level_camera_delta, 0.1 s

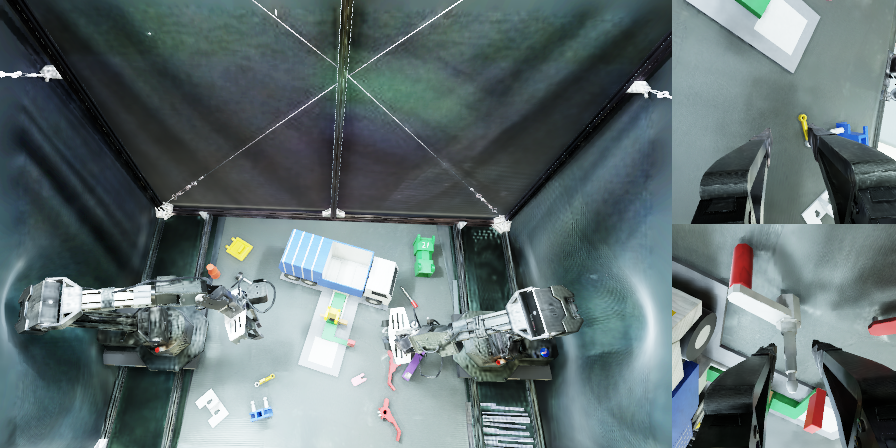R 184 1211 240, -22 93 28, 8 31 -95, 26. L -173 1098 218, 56 80 -23, 22 -42 -88, 28. Camera 1257, 3 90 44, 100 -3 0

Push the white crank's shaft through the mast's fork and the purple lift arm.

R503501503500501500499 L500500500500500500501
